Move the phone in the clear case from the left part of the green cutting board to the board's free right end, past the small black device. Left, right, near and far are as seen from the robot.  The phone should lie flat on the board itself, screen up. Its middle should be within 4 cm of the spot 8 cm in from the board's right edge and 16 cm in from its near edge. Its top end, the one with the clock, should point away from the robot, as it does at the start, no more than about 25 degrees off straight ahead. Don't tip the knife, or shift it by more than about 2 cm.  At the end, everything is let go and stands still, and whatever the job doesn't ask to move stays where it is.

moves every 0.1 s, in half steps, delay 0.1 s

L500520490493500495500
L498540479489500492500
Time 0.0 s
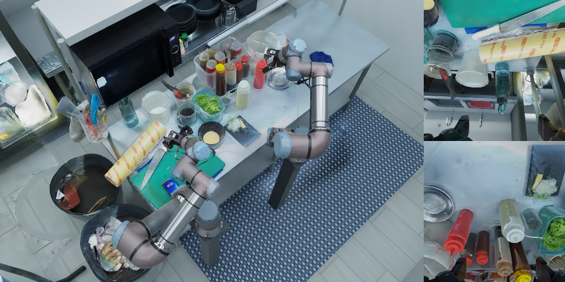C559 R566879593467588536424498435087 L436874484447553566423503436088

L496580460478500482500
L494614444469500475500
L493640431462500468500
L493656424457500464500
L495662420455500463500
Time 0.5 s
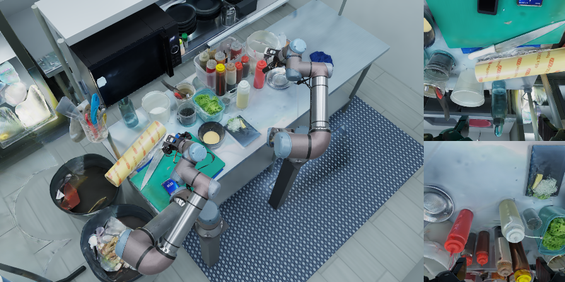C559 R566879593467588536424498435087 L436887478453566559424503435088

L497666419454500462500
L495666418454500462500
L496668416454500462500
L495668418454500462500
L497670419455500460500
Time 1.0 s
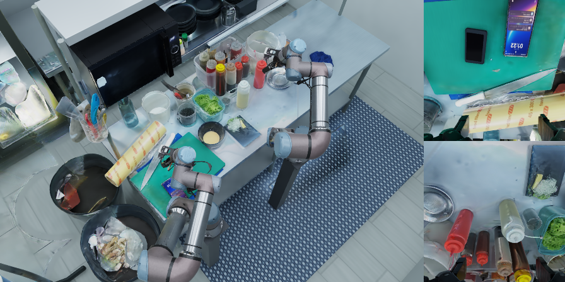C559 R566879593467588536424498435087 L435912466467586539424501435088

L496670423455500460500
L496672426455500460500
L497674432455500460500
L498676434454500462500
L500668446460498466500
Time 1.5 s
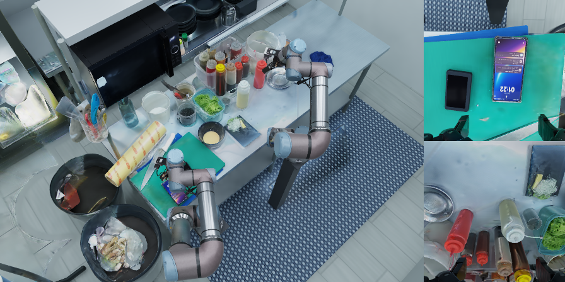C559 R566879593467588536424498435087 L434938455486598517424500434088

L500658456467498471500
L500632468477498481500
L501608478487500488500
L500574486492500494500
L499546492
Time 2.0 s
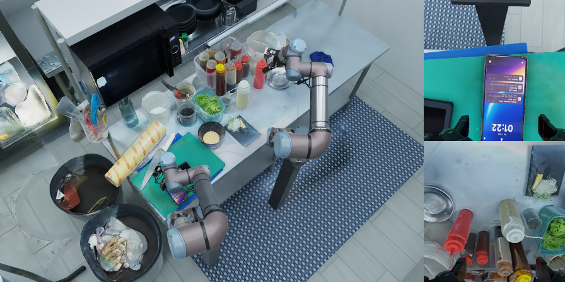C559 R566879593467588536424498435087 L434959449499600501425500434088

L499524494
L500512497
L500506497
L501504498
hold
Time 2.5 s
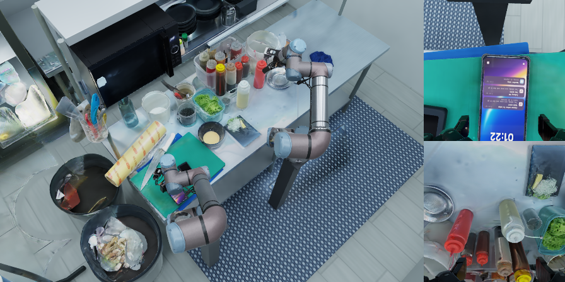C559 R566879593467588536424498435087 L434964448500600500425500434088

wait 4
L502516494501506498500
L507532487503510500500
L508542486503512500500
L505548486503510500500
L504546491500506500500
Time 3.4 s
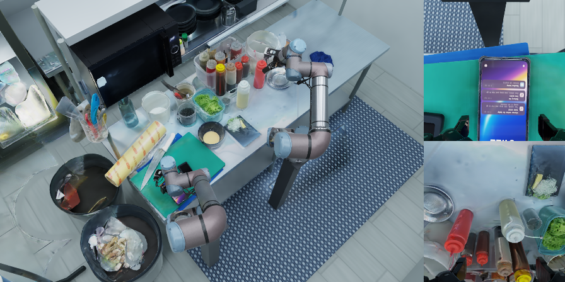C559 R566879593467588536424498435087 L434967447500600500423500436088

L502544494
L502538497
L501532498
L500522500
L500514500
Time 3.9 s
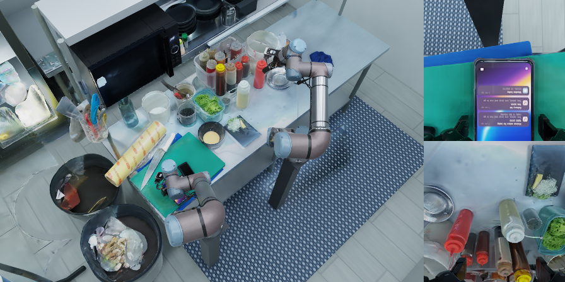C559 R566879593467588536424498435087 L435973446500600500422500438088

L500506500500502500460
L500502500500502500460
L500500500500502500460
hold
L500500500500500500460
